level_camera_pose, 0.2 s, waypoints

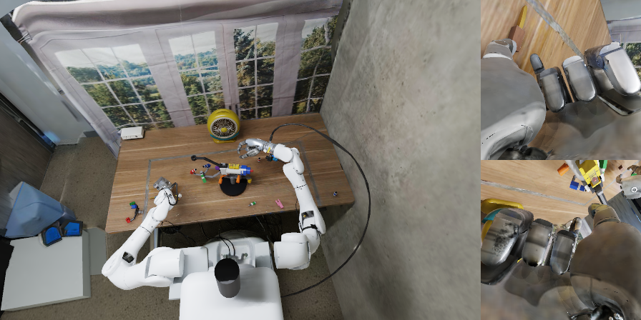R -18 1117 763, -67 71 -21, 25 -6 -97, 18, tips -34 -151 236, -33 -176 236, -11 -149 138, 8 -150 135, 27 -154 126. L -492 1357 647, -66 75 -6, -13 -3 99, 25, tips -52 150 232, -51 182 232, -27 152 133, -6 155 129, 17 164 122. Camera 1406, -1 84 55, 100 1 0
R495779441433571479525494403018t500500500i500500500m500500500r500500500l500500500 L377839412434575494487497599025t500500500i500500500m500500500r500500500l500500500

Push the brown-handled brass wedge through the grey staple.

R495779441433571479525494403020t500499500 L376841412433573492486498599028
